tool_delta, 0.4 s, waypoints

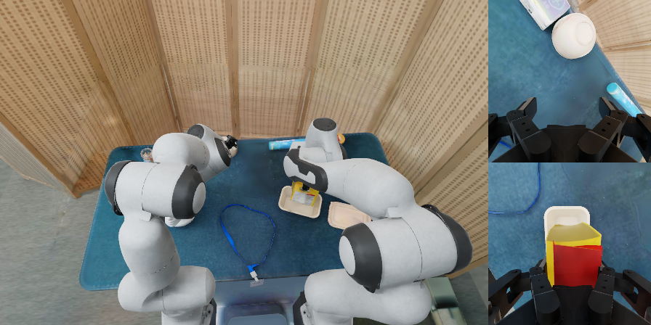R 234 987 599, 0 100 1, 30 -1 95, 54. L -79 1036 764, 28 88 38, 61 -47 64, 85. Camera 1198, -1 82 57, 100 1 0

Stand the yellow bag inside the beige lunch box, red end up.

R501498520500500500460 L500500500500500500501
